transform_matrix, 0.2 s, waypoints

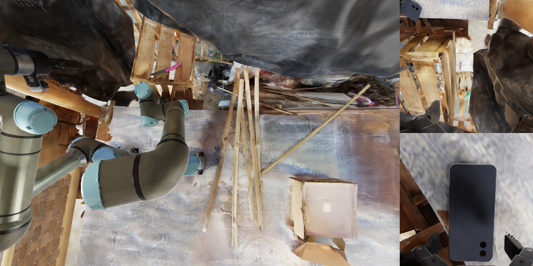R 307 5 29, -3 0 -100, -86 51 3, 88. L 371 273 428, 50 0 -87, -2 100 -1, 87. Camera 36 -287 984, 15 4 -99, 6 -100 -3
right matrix: -0.513 -0.858 -0.034 0.307 -0.859 0.513 0.004 0.005 0.014 0.031 -0.999 0.029; gripper: 0.088
left matrix: -0.867 -0.015 0.498 0.371 -0.020 1.000 -0.004 0.273 -0.498 -0.014 -0.867 0.428; gripper: 0.087

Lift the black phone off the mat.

right matrix: -0.528 -0.848 -0.034 0.303 -0.849 0.529 -0.006 0.003 0.023 0.026 -0.999 0.001
